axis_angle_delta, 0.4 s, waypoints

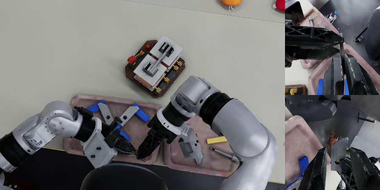R 170 -6 80, -68 48 -55, -52 21 83, 29. L 170 22 86, -19 -82 -54, -75 48 -45, 5. Camera 84 -18 916, 24 3 -97, 14 -99 0

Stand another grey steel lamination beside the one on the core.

right position: 0.8 -0.7 0.7; rotation: 0.79 0.06 -0.60 0.4; gripper: 2.8
left gripper: 0.0
